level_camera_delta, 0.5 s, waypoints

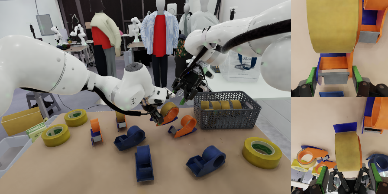R 134 394 724, -52 84 -14, 50 17 -85, 66. L 24 474 678, 23 92 32, 49 18 -85, 54. Camera 569, -3 45 89, 100 7 0

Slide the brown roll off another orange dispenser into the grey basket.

R490517499500500500496 L500500500500500500460
